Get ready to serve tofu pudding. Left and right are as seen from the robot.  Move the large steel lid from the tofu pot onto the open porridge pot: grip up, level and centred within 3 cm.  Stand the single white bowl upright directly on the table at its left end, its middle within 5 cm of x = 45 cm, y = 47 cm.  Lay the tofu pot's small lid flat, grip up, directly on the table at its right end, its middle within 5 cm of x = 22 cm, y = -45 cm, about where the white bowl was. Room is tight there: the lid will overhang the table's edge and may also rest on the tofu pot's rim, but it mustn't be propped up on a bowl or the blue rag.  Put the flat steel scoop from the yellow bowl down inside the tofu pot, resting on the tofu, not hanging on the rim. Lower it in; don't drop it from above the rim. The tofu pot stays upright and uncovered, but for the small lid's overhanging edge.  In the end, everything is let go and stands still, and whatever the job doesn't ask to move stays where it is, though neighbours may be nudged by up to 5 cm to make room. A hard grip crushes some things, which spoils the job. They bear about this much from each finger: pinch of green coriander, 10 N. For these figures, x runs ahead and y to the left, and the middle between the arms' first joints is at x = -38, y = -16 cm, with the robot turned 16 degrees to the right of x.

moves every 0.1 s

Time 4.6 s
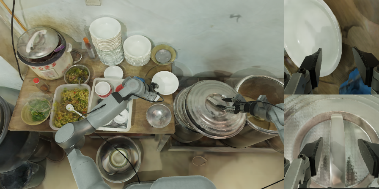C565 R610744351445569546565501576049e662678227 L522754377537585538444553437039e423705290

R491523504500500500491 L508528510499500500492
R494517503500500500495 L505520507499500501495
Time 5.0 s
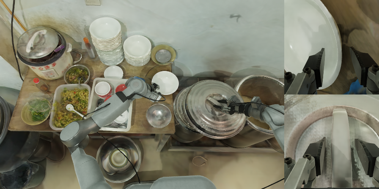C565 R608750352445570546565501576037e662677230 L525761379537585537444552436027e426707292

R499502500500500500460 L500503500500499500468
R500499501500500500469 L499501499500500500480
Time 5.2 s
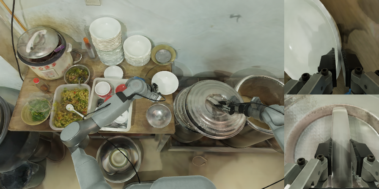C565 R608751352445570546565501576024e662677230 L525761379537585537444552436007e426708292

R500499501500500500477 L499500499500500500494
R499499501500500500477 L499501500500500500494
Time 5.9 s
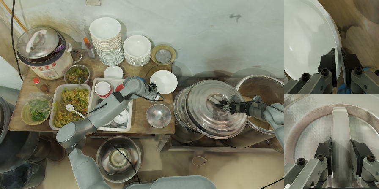C565 R609748351446571545565502576024e662677229 L522755376536586537444552435007e423705291

R498484503 L497479495
R499484503 L496478497
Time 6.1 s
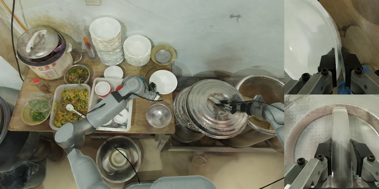C565 R609747351446571545565502576024e662677229 L521751375536586537444552435007e422704290

R498486502 L497482497
R498488503 L498485498
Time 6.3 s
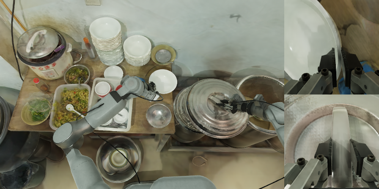C565 R609745351446571545565502576024e662677229 L520749374536586537444552436007e421703290

R498489503 L498487498
R499489502 L498488499
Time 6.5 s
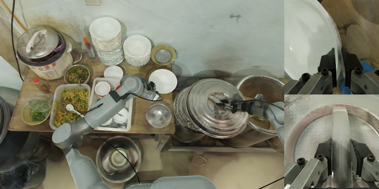C565 R609745351445571545565502576024e662677229 L520747374537585537444552436007e421702290

R499489502 L498490499e495488500
R498489503 L499490499e494486501
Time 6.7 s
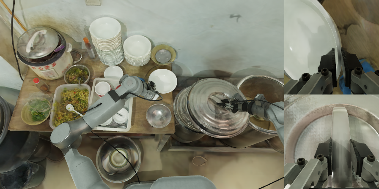C565 R609744351446571545565502576024e662677228 L519745373537585537444552435007e420700290

R498490503 L498490500
R498491502 L499492500
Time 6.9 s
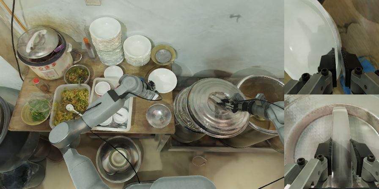C565 R609743351445571545565502576024e662677228 L519744373537585537444552436007e419698290

R498492502 L500496500
R498493502 L500497500
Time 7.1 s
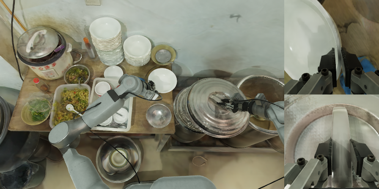C565 R609743351446571545565502576024e662677228 L519744373537585537444552436007e419698290

R498493502 L501497500
R498493502 L500497500
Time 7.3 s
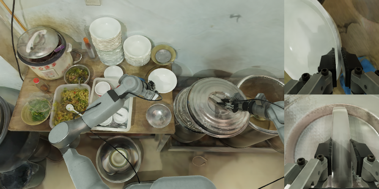C565 R609742352445570545565501576024e662677228 L519744373537585537444552436007e419698290

R499495502 L500498501
R499497501 L500498501
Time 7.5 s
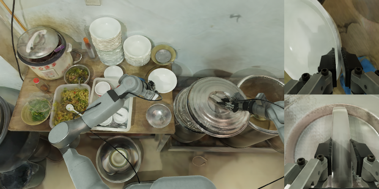C565 R609742352445570546565501576024e662677228 L519743373537585537444552436007e419698290

hold
hold
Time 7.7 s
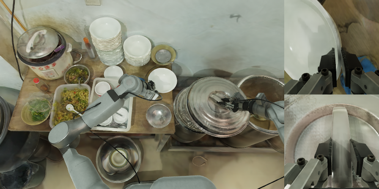C565 R609741352445570546565501576024e662677228 L519743373537585537444552436007e419698290

hold
hold
R514500502500503500490 L489491498
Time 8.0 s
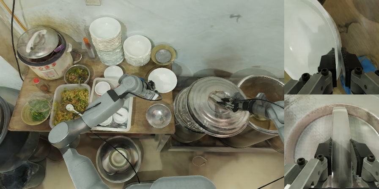C565 R609741352445570546565501576024e662677228 L519743373537585537444552436007e419698290

R528500504500506500490 L477481495
R538501506500508500490 L471475496
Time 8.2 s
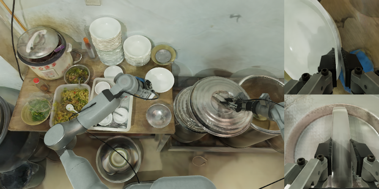C565 R613741352446570548567501574024e662678227 L514740372537585537444552435007e416696288

R525500504500505500490 L483483497
R525500504500505500490 L481487497501498500494
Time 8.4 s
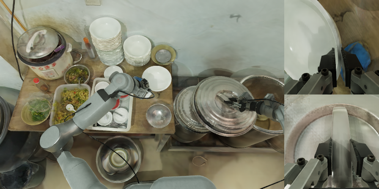C565 R620741353448569550571501571024e662680225 L509735372537585538444552435007e412694286

R531500504500507500490 L474487493500497500494e481484485
R540501506500509499490 L467484494500497500494e478481481
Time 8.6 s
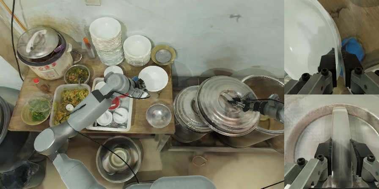C565 R626741353451569553574501567024e662680224 L503732370536585538446552434007e408691282

R539501506500508499490 L466488495501496501494
R538499506500508500490 L465494494501495501494
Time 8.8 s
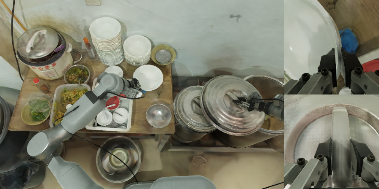C565 R632741354453570555577501564024e662681223 L497730370535585539447552433007e405689280

R539500505500508500490 L466495493500495500494
R539500505500508500490 L466497493500495500494
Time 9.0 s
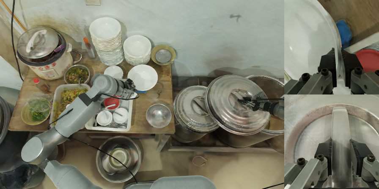C565 R641741355457569558581501559024e662681222 L488729369533585541451553431007e400688274

R539500506500508499490 L465500493500494500494
R538500506500508499490 L465501492500494500494
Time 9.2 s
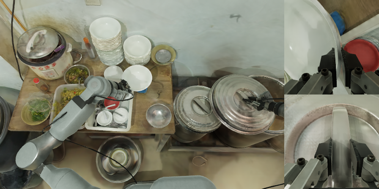C565 R648741356460569560584501554024e662682222 L481729367531585542454552429007e397688269

R538500505499508500490 L465501493500494500494e485492475
R539500505499508500490 L465500493500493500494e486491475
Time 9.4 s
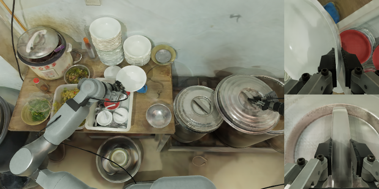C565 R656741357464570562587501550024e662681222 L473729366529585544457553426007e394686264

R538500506500508500490 L465501493500493501494
R537500506500508500490 L466501493500494500494
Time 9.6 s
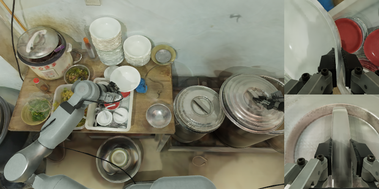C565 R663741357467569564589502545024e662681223 L466729365527585545461552425007e391685259

R538501505500508499490 L466501493500494500494
R538501505500508499490 L464501494500494500494
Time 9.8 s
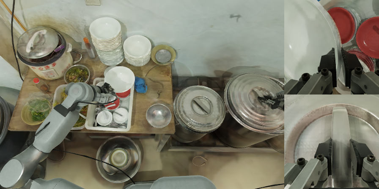C565 R671740358470569566592501540024e662680224 L459729364525585546464552423007e389684254

R538501505499508499490 L465501494500494500494
R538502505499507499490 L464501494500493500494
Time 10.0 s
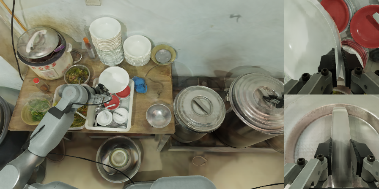C565 R678740359474569567594501535024e662679225 L451729363523585547467552421007e388683249

R538502505499508500490 L465501494500493500494
R533512503499507500490 L465501494500493500494
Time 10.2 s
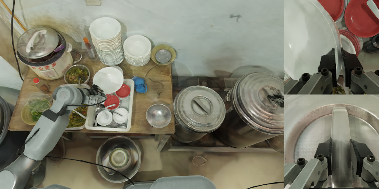C565 R683740360476569568595502531024e662678227 L446729362521585548470552420007e386683246

R527521502499505499490 L464501494500493500494
R524527500498505499490 L463501494500493500494
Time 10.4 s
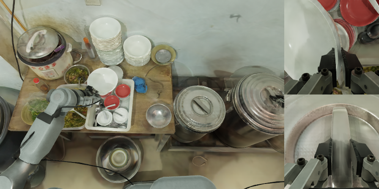C565 R689744361479569570596502527024e662677230 L437729360518585549475552419007e385681241

R516521499498503499490 L463501494500494500494
R507515498 L463501494500494500494
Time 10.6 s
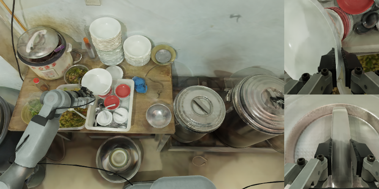C565 R692747360481569570597501525024e662676231 L431729360516585550477552418007e385681238

R501511499 L463501494500493500494
R500508500 L463501494500493500494
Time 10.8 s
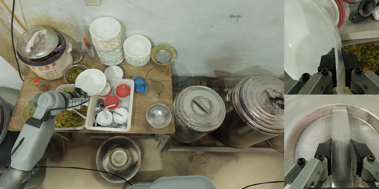C565 R692749361481569570597501526024e662675232 L422729358513585551482553417007e384680233

R501506499 L463501494500493500494
R502505499 L462501494500493500494
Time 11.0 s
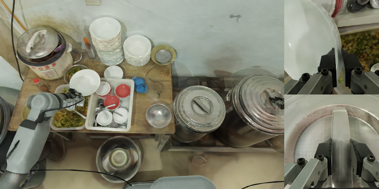C565 R691749361481569569597501526024e662675232 L415729357511585551486553416007e383679230

R502505499499500499532 L463501494500493500494
R502504499499500499532 L462501494500493500494
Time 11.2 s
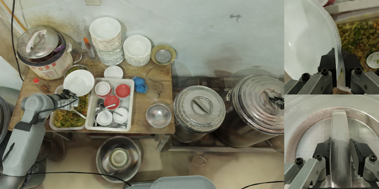C565 R691749361480569570597501526036e662675232 L407729356509585552490553416007e383678227

R502504499499501499527 L463502494500493500494
R499492496499500499510 L462503495499493500494
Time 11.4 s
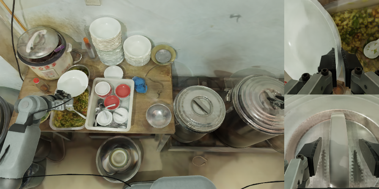C565 R692749361481569570597501526053e662675232 L402728355507585553493553416007e383677225

R493479493 L462503495499493500494
R491468496500499501500 L462502495500493499494
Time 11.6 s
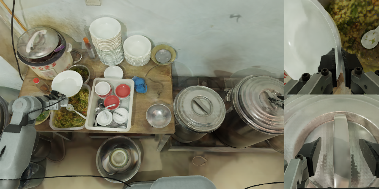C565 R690743359481570569597501526054e662677229 L393729355504585553498553415007e383677224

R478481498500496501500 L461502496500493500494
R470497497500494500500 L461503497499493500494
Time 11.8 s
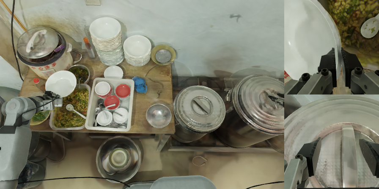C565 R687739360479569569596501528054e662678227 L387728354502585553501553415007e383677223

R466507494499494499500 L462503497499493500494
R466507494499494500500 L461503498500493500494
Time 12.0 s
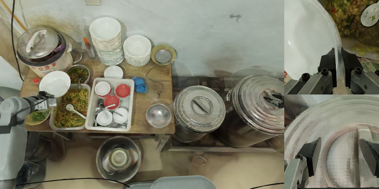C565 R681740359476569568595501532054e662679225 L379729354500585553505552415007e383677223

R464507495499493500500 L461503499500493500494
R466508494499494499500 L461503499499493500494
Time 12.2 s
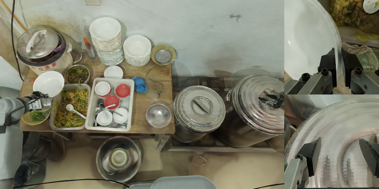C565 R673741359472569567593501537054e662680224 L371729354497585553509553416007e383677223

R466508493499494499500 L463503501499494500494
R465508494499494500500 L463501503500494500494
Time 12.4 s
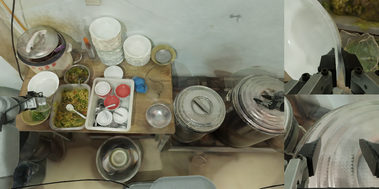C565 R666742358470569566591501541054e662681222 L364730354495585552512552415007e383677224

R466508494499494500500 L462500503500493500494
R466509493499494500500 L462500503500493500494
